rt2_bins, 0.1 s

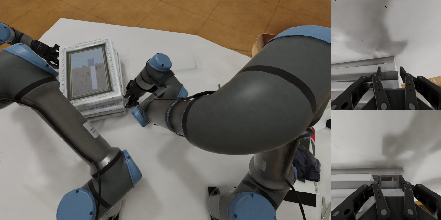R 440 195 55, -11 58 -81, -98 -20 -1, 50. L 675 545 52, -2 -69 -72, 100 -2 0, 51. Camera 79 -5 754, 42 1 -91, 2 -100 0

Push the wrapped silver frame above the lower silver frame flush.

0 128 129 128 128 128 128 109 128 127 128 128 128 128 108
